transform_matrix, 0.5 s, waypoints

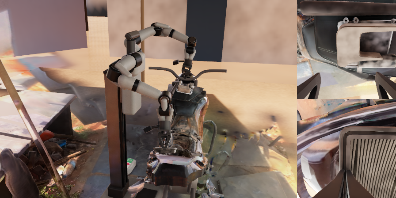R 391 -498 985, 10 -46 -88, -9 88 -47, 2. L 355 292 1157, -13 14 -98, -5 99 15, 71. Base. Camera 661 -1640 1674, -28 90 -34, 95 30 0
right matrix: -0.990 -0.091 0.104 0.391 -0.129 0.880 -0.457 -0.498 -0.050 -0.466 -0.883 0.985; gripper: 0.002
left matrix: -0.990 -0.052 -0.131 0.355 -0.071 0.987 0.144 0.292 0.122 0.152 -0.981 1.157; gripper: 0.071
base: 0.000 0.000 0.000

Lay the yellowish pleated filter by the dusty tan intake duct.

right matrix: -0.990 -0.091 0.104 0.390 -0.129 0.880 -0.457 -0.495 -0.050 -0.466 -0.883 0.980; gripper: 0.017
left matrix: -0.989 -0.057 -0.134 0.355 -0.077 0.986 0.147 0.292 0.124 0.156 -0.980 1.157; gripper: 0.072
base: 0.000 0.000 -0.001
